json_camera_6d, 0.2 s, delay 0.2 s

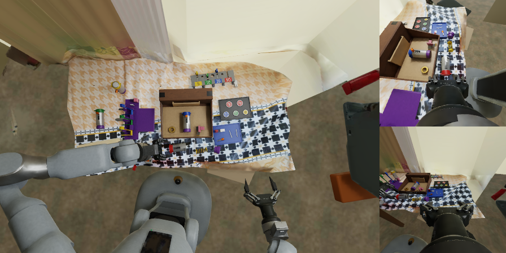R 288 218 901, -7 -74 67, 100 -8 1, 102. L -101 109 1048, 47 3 88, 12 99 -10, 61. Camera 1082, 0 -11 -99
{"right": {"position": [0.288, 0.218, 0.901], "rotation": [-0.040, -0.668, -0.743, 0.997, -0.076, 0.014], "gripper": 0.102}, "left": {"position": [-0.101, 0.109, 1.048], "rotation": [0.874, -0.155, -0.461, 0.124, 0.987, -0.098], "gripper": 0.061}}

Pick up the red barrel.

{"right": {"position": [0.288, 0.218, 0.901], "rotation": [-0.040, -0.668, -0.743, 0.997, -0.076, 0.014], "gripper": 0.102}, "left": {"position": [-0.097, 0.111, 1.060], "rotation": [0.877, -0.156, -0.455, 0.125, 0.987, -0.100], "gripper": 0.060}}
